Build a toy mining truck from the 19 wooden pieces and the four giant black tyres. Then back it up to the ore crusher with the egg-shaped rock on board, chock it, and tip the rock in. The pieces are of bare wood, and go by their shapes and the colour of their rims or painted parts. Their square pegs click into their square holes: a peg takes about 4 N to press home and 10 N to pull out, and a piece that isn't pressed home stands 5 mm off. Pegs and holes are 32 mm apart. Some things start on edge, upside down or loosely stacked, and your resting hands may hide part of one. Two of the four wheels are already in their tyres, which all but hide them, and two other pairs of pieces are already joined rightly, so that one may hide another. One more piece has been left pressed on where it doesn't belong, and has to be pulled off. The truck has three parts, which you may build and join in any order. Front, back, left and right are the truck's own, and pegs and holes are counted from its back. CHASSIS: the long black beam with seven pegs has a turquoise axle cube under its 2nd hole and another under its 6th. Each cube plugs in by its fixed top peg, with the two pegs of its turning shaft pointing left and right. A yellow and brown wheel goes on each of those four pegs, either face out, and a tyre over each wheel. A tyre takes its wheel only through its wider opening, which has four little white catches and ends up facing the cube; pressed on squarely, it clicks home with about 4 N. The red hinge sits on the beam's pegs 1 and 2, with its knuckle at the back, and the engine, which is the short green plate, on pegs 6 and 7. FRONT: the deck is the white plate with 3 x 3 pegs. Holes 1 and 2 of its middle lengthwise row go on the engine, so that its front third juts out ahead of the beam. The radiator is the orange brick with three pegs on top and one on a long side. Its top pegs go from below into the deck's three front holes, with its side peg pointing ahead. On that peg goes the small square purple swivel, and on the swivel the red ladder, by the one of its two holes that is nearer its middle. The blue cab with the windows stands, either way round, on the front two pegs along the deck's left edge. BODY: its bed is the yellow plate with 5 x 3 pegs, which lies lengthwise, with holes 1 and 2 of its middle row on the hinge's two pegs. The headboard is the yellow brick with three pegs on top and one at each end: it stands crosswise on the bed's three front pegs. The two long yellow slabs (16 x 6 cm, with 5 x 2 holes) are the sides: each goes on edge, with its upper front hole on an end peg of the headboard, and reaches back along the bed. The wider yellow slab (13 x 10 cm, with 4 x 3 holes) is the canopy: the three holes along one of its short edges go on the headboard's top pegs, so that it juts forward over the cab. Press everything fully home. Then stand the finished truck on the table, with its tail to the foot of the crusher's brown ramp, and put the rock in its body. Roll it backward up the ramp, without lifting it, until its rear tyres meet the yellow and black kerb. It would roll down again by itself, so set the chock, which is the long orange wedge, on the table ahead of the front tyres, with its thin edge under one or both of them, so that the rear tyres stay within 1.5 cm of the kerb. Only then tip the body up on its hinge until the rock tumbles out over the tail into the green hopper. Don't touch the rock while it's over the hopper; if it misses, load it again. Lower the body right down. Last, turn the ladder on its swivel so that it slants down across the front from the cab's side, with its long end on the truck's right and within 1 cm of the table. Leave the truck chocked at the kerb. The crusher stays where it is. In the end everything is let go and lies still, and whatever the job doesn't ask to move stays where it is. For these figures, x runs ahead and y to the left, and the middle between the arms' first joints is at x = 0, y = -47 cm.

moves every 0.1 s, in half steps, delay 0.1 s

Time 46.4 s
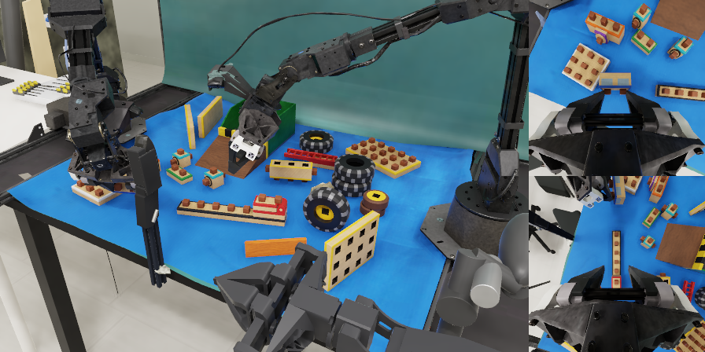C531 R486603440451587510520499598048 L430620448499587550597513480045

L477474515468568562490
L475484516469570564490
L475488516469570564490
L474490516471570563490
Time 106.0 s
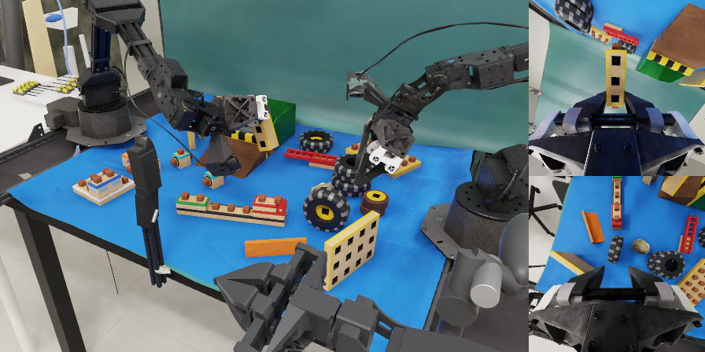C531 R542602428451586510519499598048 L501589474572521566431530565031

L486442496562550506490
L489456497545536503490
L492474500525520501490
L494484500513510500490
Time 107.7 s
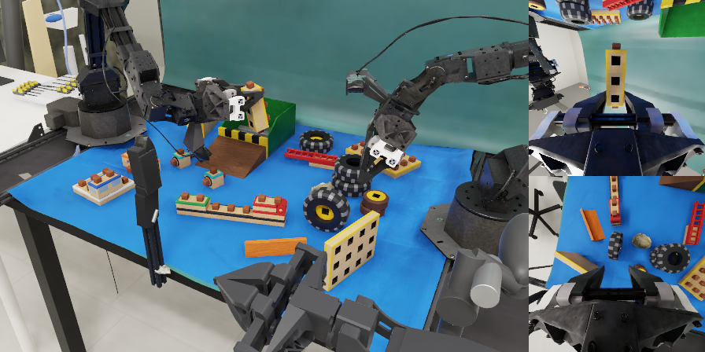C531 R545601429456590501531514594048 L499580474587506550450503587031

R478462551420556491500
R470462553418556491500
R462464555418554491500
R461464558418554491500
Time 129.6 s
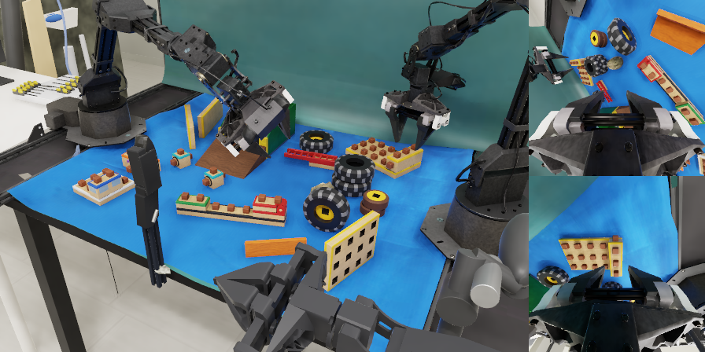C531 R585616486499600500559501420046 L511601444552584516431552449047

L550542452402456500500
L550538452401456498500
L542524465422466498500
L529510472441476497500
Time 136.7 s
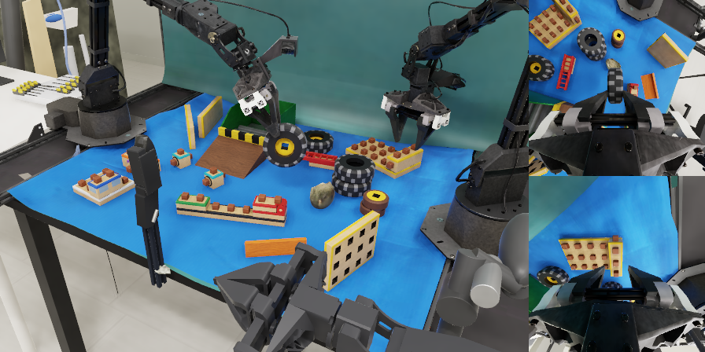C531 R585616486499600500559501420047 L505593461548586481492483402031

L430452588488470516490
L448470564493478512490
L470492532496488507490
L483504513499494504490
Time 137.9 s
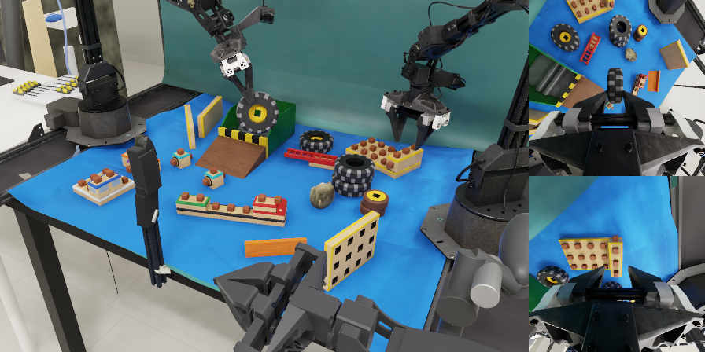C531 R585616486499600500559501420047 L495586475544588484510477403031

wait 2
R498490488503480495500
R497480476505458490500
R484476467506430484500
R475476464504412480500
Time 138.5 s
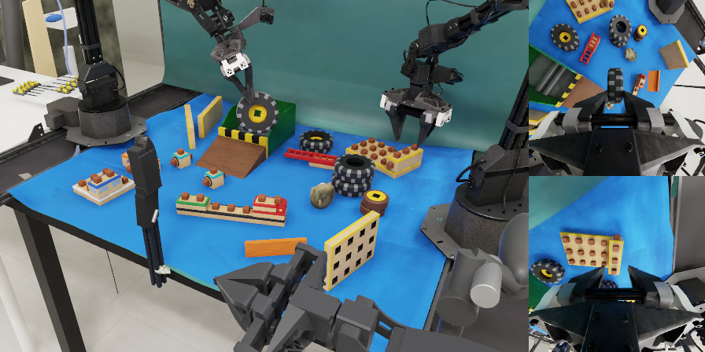C531 R584613484504600504575500434047 L495586475544588484510477403031

R465478467503402476500
R464478469503400474500
R463480474502402472500
R461480476504402472500
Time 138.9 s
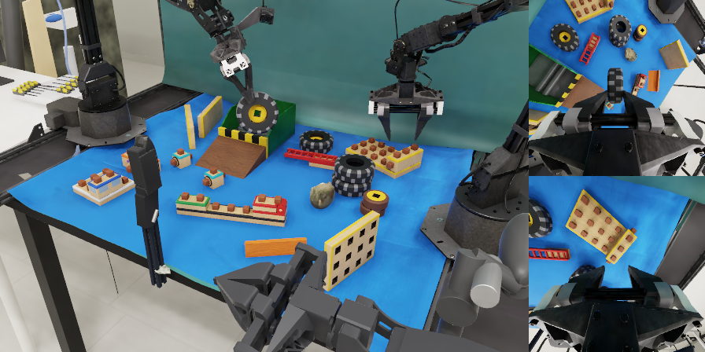C531 R577608479513598512599488491047 L495586475544588484510477403031

R458480479504402472500
R458480477503402470500
R458482479502404466500
R456482480502404464500
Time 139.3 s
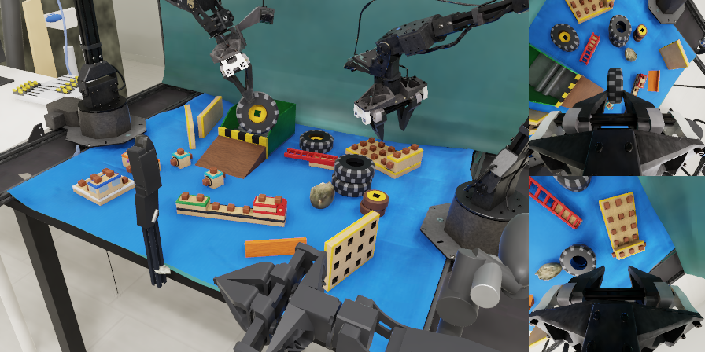C531 R569603476519595525582471549047 L495586475544588484510477403031

R452482481503406461500
R451480481503406461500
R447478484505406461500
R446476487506408458500
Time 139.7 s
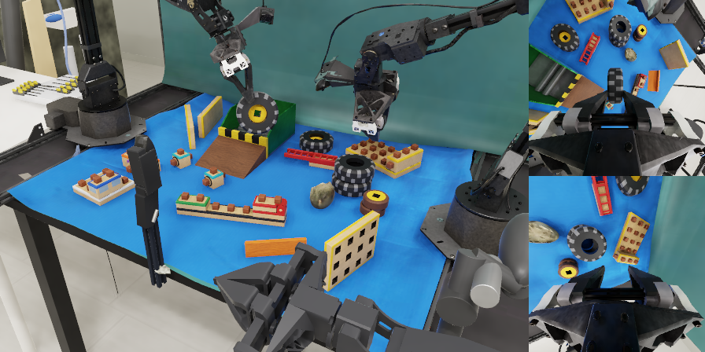C531 R559600472521589541523455586047 L495586475544588484510477403031

R442474486508410456500
R440476487509410453500
R439476485510412451500
R440478487512414448500
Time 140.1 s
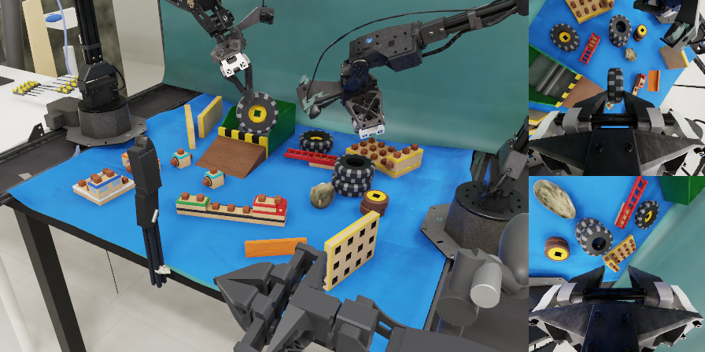C531 R550596469518581555468452582047 L495586475544588484510477403031

R437478485514416443500
R435476486516418441500
R435476484519422438500
R433476485521424437500
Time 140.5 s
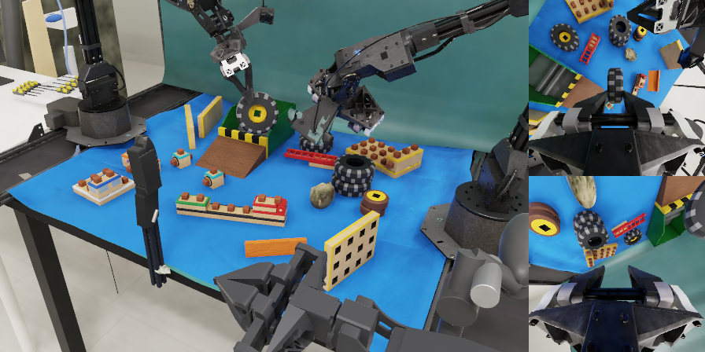C531 R538591466511569572413471541047 L495586475544588484510477403031

R433476485524426434500
R431476487525428432500
R430476488528434427500
R427476486532436426500
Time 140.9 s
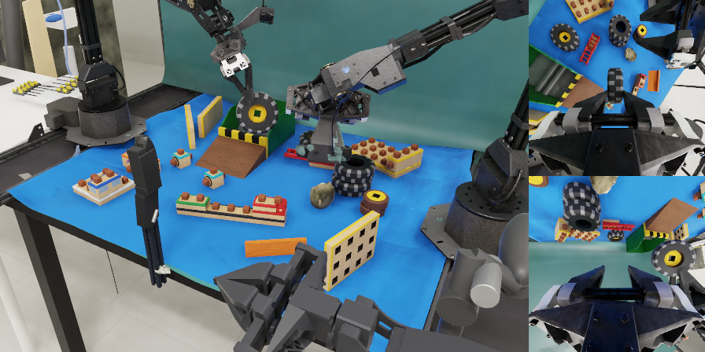C531 R528587463503556583400504501047 L495586475544588484510477403031

R425476487535442423500
R423476488537444422500
R419476493540450419500
R413478497542456416500
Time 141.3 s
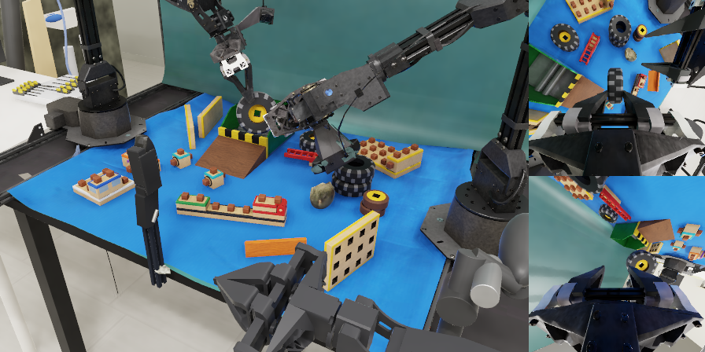C531 R515583461494537593420553473047 L495586475544588484510477403031

R426486505535472435500
R439494514526484455500
R464498511515494475500
R486498508509498489500
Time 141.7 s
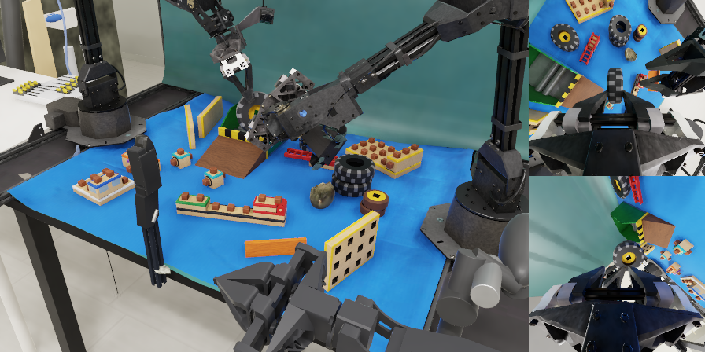C531 R503582462490525596444579474047 L495586475544588484510477403031

R498496507505500494500
R499498504
R501500504
R501500504
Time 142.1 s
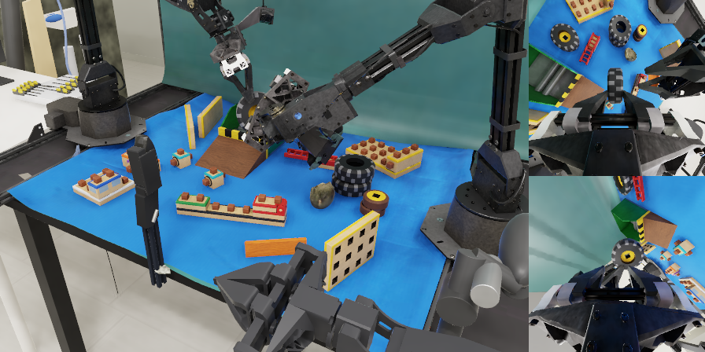C531 R503582462490524597445579475047 L495586475544588484510477403031

R499500504
R501500504
hold
hold
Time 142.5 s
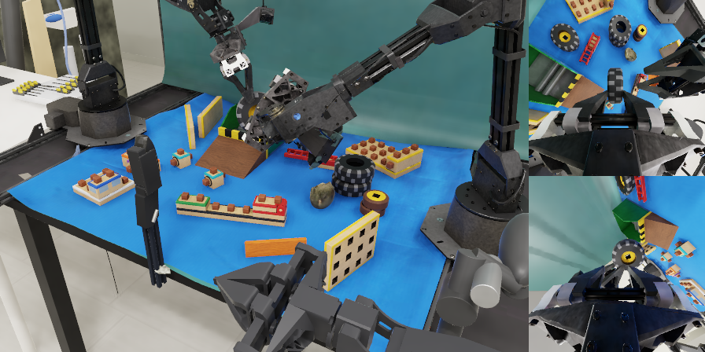C531 R503582463490523597446580475047 L495586475544588484510477403031

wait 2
R500504513
R499506525
R498510534
R498510534500498500500
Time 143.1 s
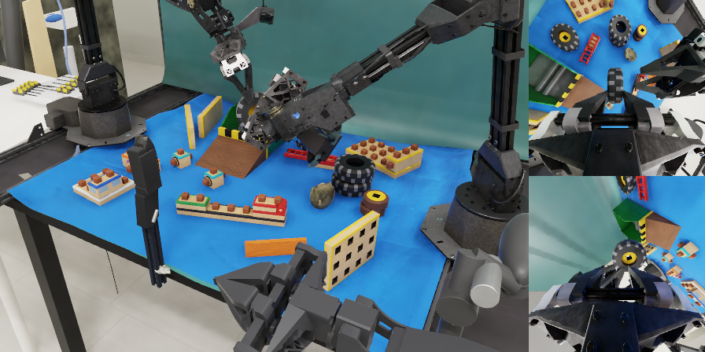C531 R503582466491523597446580476047 L495586475544588484510477403031

R498510530
R499508517
R500510515
R500510513
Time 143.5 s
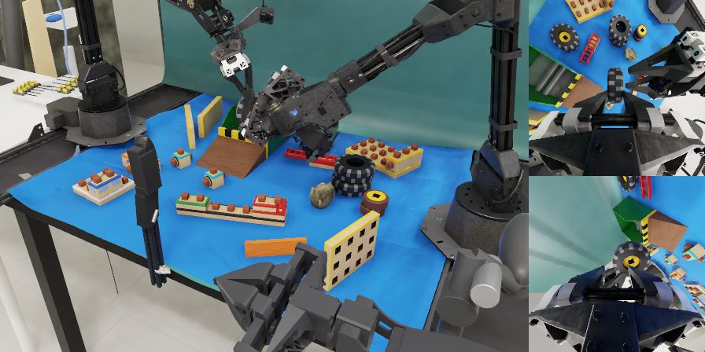C531 R502583470490523597446580475047 L495586475544588484510477403031

R501510516
R501510516
R500508515
R500506513
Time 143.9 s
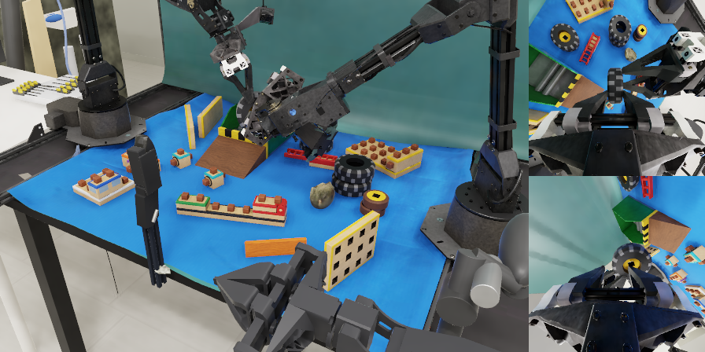C531 R502584473490523597447581475047 L495586475544588484510477403031

R500506508
R499504502
hold
hold
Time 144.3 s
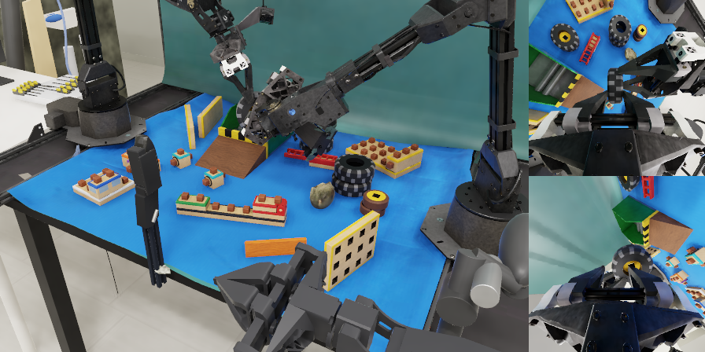C531 R502584474490523597447581475047 L495586475544588484510477403031

R500502500501500502460
R500502500501500502460
R500502500501500502468
R502500499501500502476
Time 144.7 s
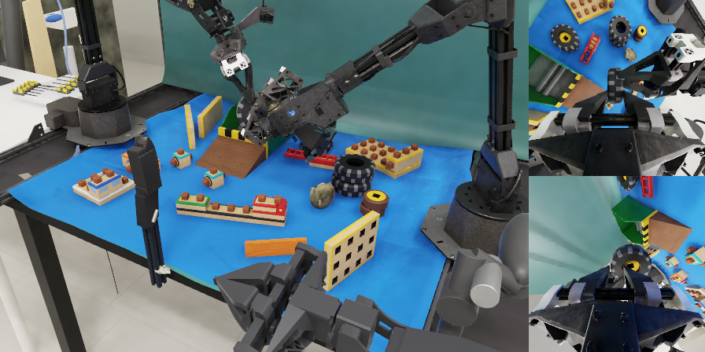C531 R502584474490523597446580475025 L495586475544588484510477403031

R502500499500500500476
R500500500500500500476
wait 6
L501500502500500500517
L501500502500500500517
L500500500500502500515
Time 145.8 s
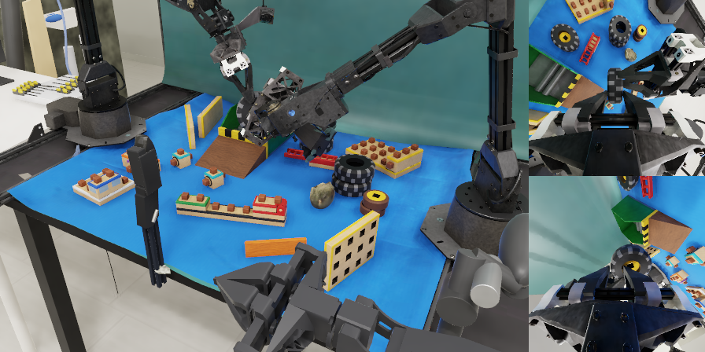C531 R502584474489523597446580475025 L495586475544588484510477403045

hold
hold
hold
hold
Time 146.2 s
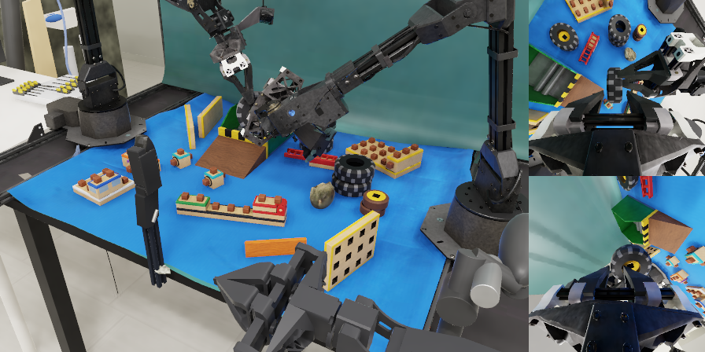C531 R502584474489523597446580475025 L495586474544588483510477403048

hold
hold
L487472504
L471446507
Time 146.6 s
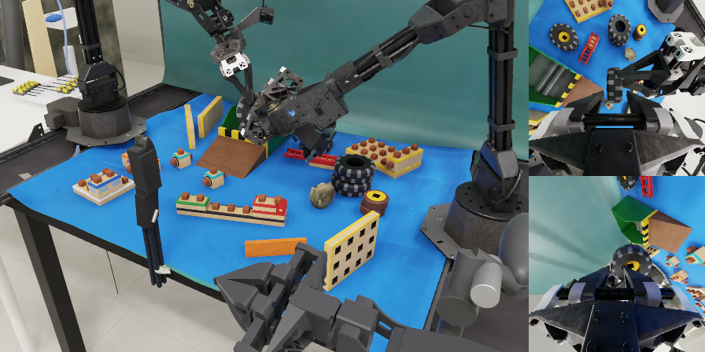C531 R502584474489523597446580475025 L495586475543589484510478403048

L476448505
L489462499
L499476496
L501480496
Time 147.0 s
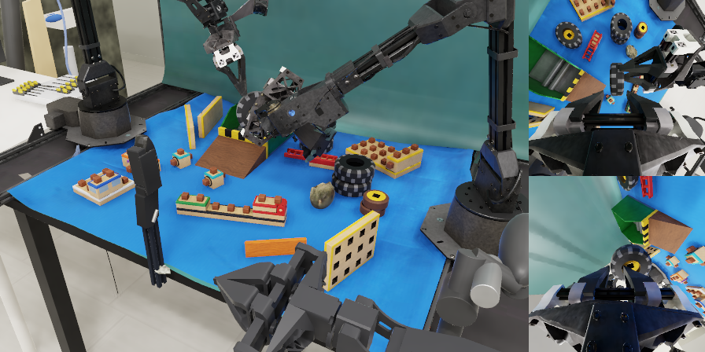C531 R502584474489523597446580475025 L492582476542589485510479403048

L501480496
L501484496
L499492498
hold
